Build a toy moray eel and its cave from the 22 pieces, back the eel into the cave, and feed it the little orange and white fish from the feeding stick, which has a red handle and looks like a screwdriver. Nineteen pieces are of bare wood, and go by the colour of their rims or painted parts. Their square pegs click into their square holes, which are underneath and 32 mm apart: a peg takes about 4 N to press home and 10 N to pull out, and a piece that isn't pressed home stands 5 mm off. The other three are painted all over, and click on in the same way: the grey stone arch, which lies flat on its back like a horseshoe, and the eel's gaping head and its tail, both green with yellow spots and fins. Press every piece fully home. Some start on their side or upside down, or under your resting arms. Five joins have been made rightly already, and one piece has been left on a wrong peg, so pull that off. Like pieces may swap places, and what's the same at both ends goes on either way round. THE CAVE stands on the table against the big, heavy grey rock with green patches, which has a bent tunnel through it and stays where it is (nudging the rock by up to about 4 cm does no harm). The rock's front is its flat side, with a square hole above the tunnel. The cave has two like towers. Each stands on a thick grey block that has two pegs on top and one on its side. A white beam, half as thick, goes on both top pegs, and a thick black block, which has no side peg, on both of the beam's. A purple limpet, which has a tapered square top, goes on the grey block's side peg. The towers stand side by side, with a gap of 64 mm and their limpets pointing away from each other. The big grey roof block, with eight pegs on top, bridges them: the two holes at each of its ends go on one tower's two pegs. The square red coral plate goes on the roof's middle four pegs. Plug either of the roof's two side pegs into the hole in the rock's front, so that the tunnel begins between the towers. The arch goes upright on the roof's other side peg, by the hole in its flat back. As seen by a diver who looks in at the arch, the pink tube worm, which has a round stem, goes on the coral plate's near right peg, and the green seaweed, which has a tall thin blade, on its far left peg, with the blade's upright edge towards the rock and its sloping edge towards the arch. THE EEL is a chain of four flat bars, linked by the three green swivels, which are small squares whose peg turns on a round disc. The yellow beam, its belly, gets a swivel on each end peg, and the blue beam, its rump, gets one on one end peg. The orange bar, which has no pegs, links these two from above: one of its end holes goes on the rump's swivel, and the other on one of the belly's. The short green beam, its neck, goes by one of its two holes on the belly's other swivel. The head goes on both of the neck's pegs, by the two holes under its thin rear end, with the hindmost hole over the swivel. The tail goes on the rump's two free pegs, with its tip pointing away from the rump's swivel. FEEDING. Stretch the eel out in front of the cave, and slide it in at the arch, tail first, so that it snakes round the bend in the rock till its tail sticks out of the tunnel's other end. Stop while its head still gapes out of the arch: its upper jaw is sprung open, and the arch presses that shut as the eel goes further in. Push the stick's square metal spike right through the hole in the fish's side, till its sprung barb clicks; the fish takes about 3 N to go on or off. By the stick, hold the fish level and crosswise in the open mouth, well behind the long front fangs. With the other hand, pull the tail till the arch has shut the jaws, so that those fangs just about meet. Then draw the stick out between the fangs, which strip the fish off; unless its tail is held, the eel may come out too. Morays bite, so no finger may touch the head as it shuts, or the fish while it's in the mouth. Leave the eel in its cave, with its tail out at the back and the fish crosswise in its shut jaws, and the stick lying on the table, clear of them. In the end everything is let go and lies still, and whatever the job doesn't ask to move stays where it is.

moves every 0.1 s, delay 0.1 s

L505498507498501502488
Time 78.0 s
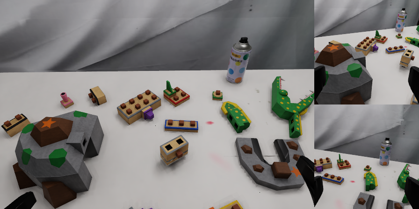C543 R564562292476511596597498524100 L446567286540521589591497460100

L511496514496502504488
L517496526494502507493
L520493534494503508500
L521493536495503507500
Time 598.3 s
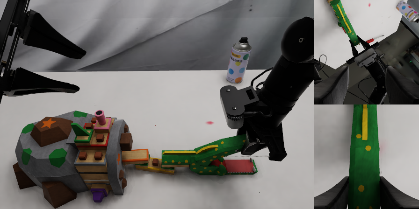C543 R546590316481598498502502600033 L476535309574562528512447584044

R500500502
hold
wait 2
R495500500
R490500499
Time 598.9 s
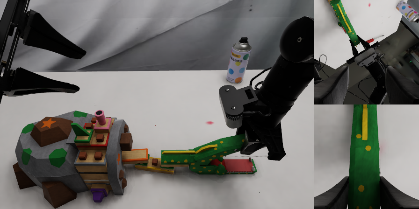C543 R545590316481598498503502600033 L476535309574562528512447584044

R485500498
R482500498
R482500498
R482500498
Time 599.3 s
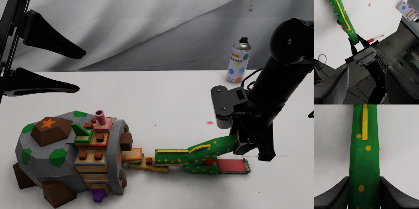C543 R541590316481598499504502600033 L476535309574562528512447584044

R488500498
R489501499
R490500499
R489500499
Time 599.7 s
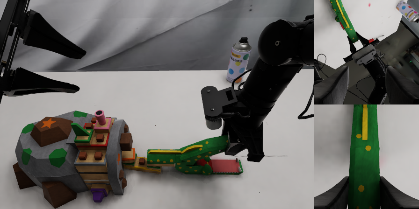C543 R537590316481598499504501600033 L476535309574562528512447584044

R491500499
R491501499
R491501499
R490500499
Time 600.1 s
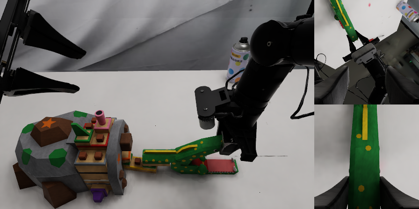C543 R535590316481598499504501600033 L476535309574562528512447584044

R493500498
R495500498
R497501498
R497501498
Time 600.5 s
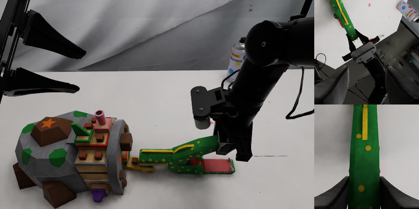C543 R533590316482598500504501600033 L476535309574562528512447584044

R497501498
R497501498
R498500498
R498500498
R499500498
R499501499
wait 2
R494500500
R488500501
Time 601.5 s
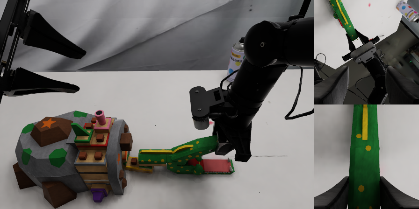C543 R532590316482598499504501600033 L476535309574562528512447584044

R483500501
R482500502
R482500502
R483499503
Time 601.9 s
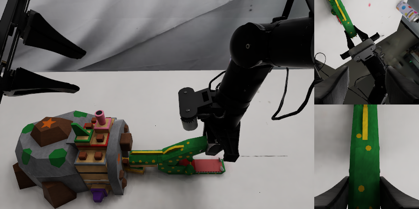C543 R527590316481598499502501600033 L476535309574562528512447584044

R484499503
R484498503
R483498503
R484498503
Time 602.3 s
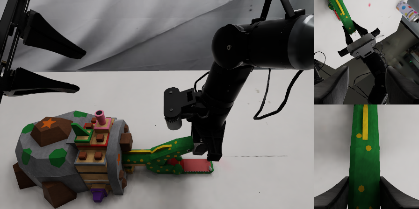C543 R520590317481598499502502600033 L476535309574562528512447584044

R485498503
R487497503
R492498503
R493498503
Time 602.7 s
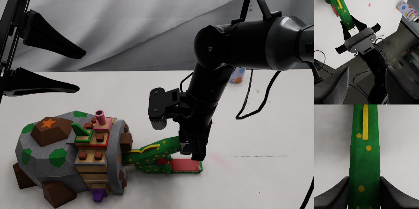C543 R514590317481598498502502600033 L476535309574562528512447584044

R492498503
R492498503
R494498503
R495498503
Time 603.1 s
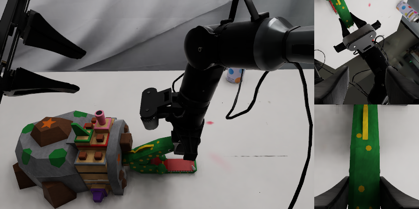C543 R511590317481598498501502600033 L476535309574562528512447584044

R495498503
R494498503
R497498503
R500498503
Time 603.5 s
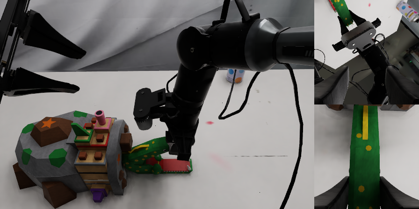C543 R508590317481598498501502600033 L476535309574562528512447584044

R502498503
R503498504
R503498504
R502498503
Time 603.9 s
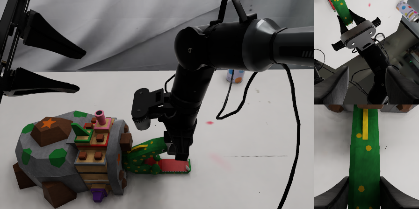C543 R508590317481598498501502600033 L476535309574562528512447584044

R502498503
R503498503
R502499503
R502499502
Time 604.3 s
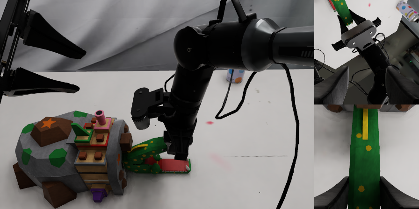C543 R508590317482598498503502600033 L476535309574562528512447584044

R501499501
hold
R500499501501499500514
R500499500500499500513
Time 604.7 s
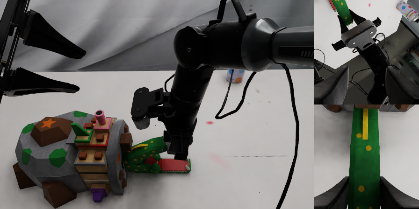C543 R508590317482598499503502600034 L476535309574562528512447584044

R500499500500499500509
hold
hold
hold
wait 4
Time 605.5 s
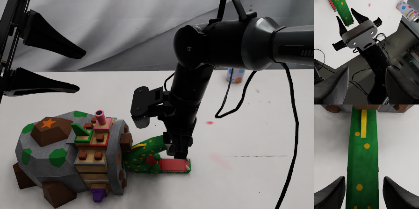C543 R508590318482598499502501600045 L476535309574562528512447584044

R503490500501500501500 L493506505499498502500
R506480500502501502500 L487512509498496504500
R508470502504503503500 L478521514498493507500
R510465504505504504500 L471527516497491509500
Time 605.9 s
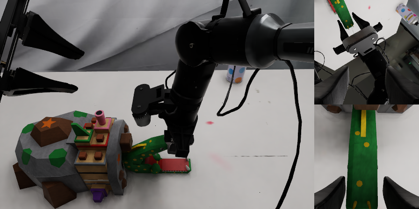C543 R509586318480598501503500600045 L474537311571564529511448585044

R509466505505504504500 L469529516497491509500
R514474512503508503500 L467530515496491510500
R518480519502512502500 L465530514496492510500
R522484524502516502500 L464531514496491510500
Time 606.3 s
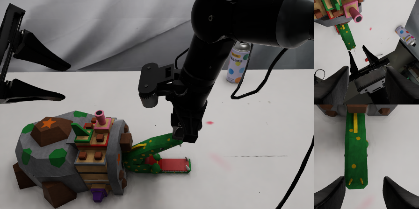C543 R512578321477597506507496600045 L465544315563570533508452587044

R516489517502512501500 L474523509497494508500
R517493517501512501500 L473523507497494508500
R519495519500513501500 L469525507496494508500
R524497523500516501500 L463529508496492510500
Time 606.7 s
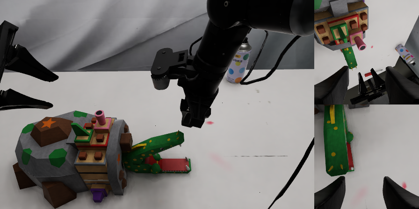C543 R517576327478597510520495598045 L456551318555576535504456590044

R517499517500512501500 L473522505497495508500
R519502515499512500500 L472522504497495508500
R521503517499514500500 L468524503496494508500
R526502521499516500500 L461528503495493509500
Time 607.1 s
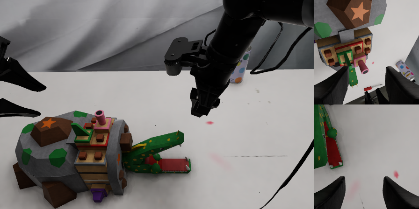C543 R523575332479597513534495594045 L447558320546582535501460592044

R519502516499512500500 L471521501496495507500
R520503515499512500500 L471521499496496508500
R523504514499514500500 L467523498495495508500
R528504517498516501500 L461527498494494509500
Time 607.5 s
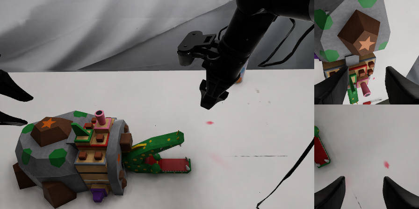C543 R530575338481597515546495588045 L437564321538586534498464593044

R521503513499512501500 L471521498495496507500
R522503513499512500500 L471520495495496508500
R525504512499514500500 L467521493494496508500
R530505515498516500500 L460525492493494509500
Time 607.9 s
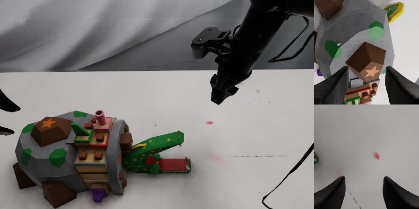C543 R538576343483597517560497580045 L426571320528591531494470595044

R523504511499512500500 L470520494495496507500
R523504510499512500500 L471519492495497507500
R526505510498514500500 L468521490494496507500
R532506511498516500500 L461524487492495508500
